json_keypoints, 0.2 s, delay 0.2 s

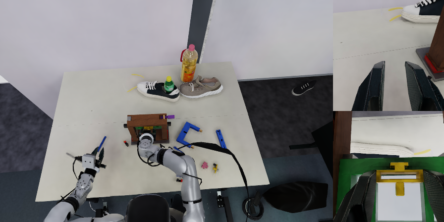R 413 27 139, 77 -3 -64, 4 100 0, 45. L 320 252 151, 96 -20 -20, -21 -98 -3, 21. Camera 36 -40 1035, 47 -3 -88, -5 -100 1
{"right": {"points": [320.9, 30.9, 216.6, 411.4, -5.3, 139.5, 414.0, 60.0, 139.5]}, "left": {"points": [204.5, 276.2, 175.3, 315.4, 232.4, 150.5, 323.9, 272.2, 151.7]}}

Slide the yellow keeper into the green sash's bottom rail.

{"right": {"points": [322.0, 31.2, 214.7, 413.9, -11.8, 139.6, 416.8, 66.9, 139.3]}, "left": {"points": [204.6, 276.2, 175.3, 315.5, 232.6, 150.8, 323.9, 272.0, 151.9]}}
